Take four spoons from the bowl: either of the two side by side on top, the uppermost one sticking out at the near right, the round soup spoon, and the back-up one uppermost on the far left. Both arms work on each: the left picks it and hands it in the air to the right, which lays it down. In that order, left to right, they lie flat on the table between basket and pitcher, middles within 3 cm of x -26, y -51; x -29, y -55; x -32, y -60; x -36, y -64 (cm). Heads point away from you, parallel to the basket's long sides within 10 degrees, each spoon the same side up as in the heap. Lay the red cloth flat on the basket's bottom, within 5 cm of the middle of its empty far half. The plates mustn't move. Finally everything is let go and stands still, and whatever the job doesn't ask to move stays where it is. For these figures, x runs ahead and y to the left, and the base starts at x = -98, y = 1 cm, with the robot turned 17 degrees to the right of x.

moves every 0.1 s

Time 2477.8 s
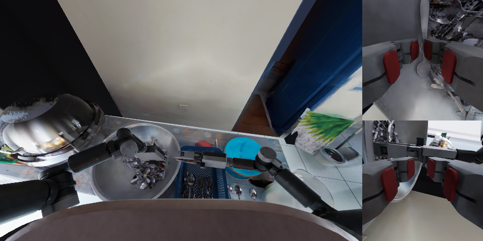C550 R492666321404519520479403491029e611622250 L472711323534594500407534515024e397608278 E500550

L500500500500500500507
hold
R500501500500500500505
hold
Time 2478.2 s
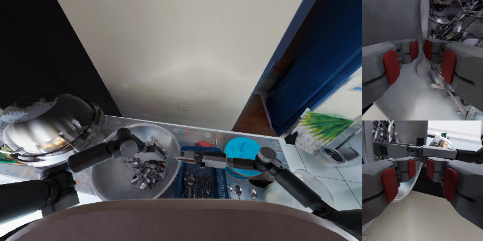C550 R492666321404519520479403491027e611622250 L472711323534594500407534515025e397608278 E500550

L500500500500500500507
R500500500500500500506 L500500500
hold
hold
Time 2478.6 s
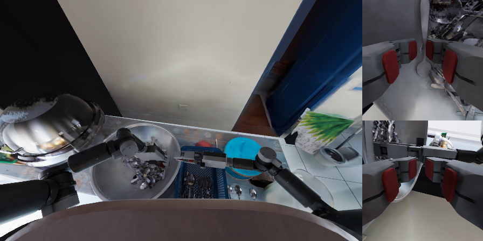C550 R492666321404519520479403491028e611622250 L472711323534594500407534515027e397608278 E500550

R500500500500500500506 L500500500500500500505
hold
hold
L500501500500500500508
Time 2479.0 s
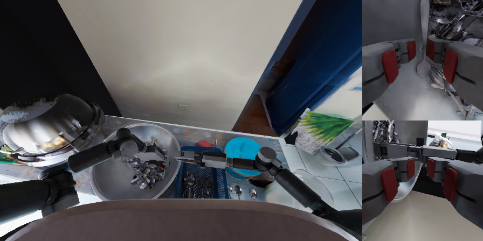C550 R492666321404519520479403491032e611622250 L472711323534594500407534515029e397608278 E500550

hold
hold
hold
L500500500500500500505
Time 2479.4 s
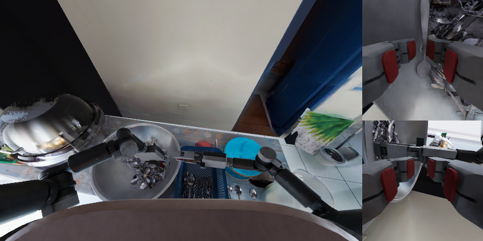C550 R492666321404519520479403491031e611622250 L472711323534594500407534515028e397608278 E500550

hold
hold
R500500500500500500505 L500500500500500500505
hold
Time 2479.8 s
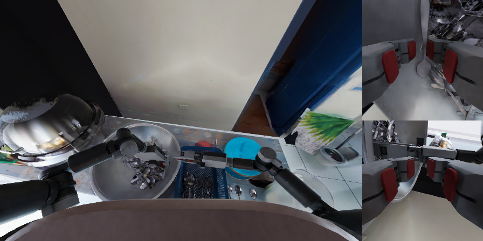C550 R492666321404519520479403491032e611622250 L472711323534594500407534515029e397608278 E500550

hold
R500501500500500500505
L499501500500500500507
L500500500
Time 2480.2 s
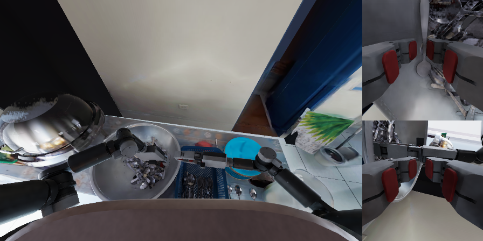C550 R492666321404519520479403491028e611622250 L472711323534594500407534515023e397608278 E500550

R500500500500500500506
L500500500500500500505
hold
hold
